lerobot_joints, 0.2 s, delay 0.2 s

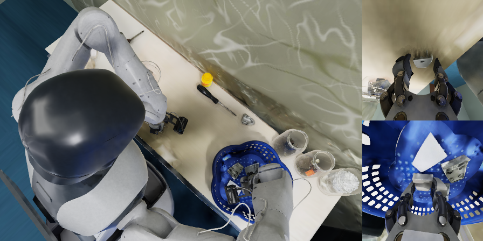R joints 52 -48 -84 -99 -106 -31 -36, 357 -378 28, -9 4 -100, 50 87 -1, 41. L joints -33 -80 46 -117 -30 20 -37, 261 61 18, 0 -1 -100, -90 -45 0, 53. Camera 125 -229 1137, 19 21 -96, 73 -68 0
{"right_j1.pos": 52.2, "right_j2.pos": -47.5, "right_j3.pos": -84.5, "right_j4.pos": -99.3, "right_j5.pos": -106.3, "right_j6.pos": -30.5, "right_j7.pos": -35.5, "right_grip.pos": 34, "left_j1.pos": -33.3, "left_j2.pos": -80.4, "left_j3.pos": 45.9, "left_j4.pos": -117.4, "left_j5.pos": -30.2, "left_j6.pos": 19.8, "left_j7.pos": -37.1, "left_grip.pos": 44}

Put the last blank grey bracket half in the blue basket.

{"right_j1.pos": 52.3, "right_j2.pos": -47.3, "right_j3.pos": -84.5, "right_j4.pos": -99.1, "right_j5.pos": -106.4, "right_j6.pos": -29.9, "right_j7.pos": -35.6, "right_grip.pos": 48, "left_j1.pos": -33.2, "left_j2.pos": -80.4, "left_j3.pos": 46.1, "left_j4.pos": -117.3, "left_j5.pos": -30.0, "left_j6.pos": 19.8, "left_j7.pos": -37.0, "left_grip.pos": 11}
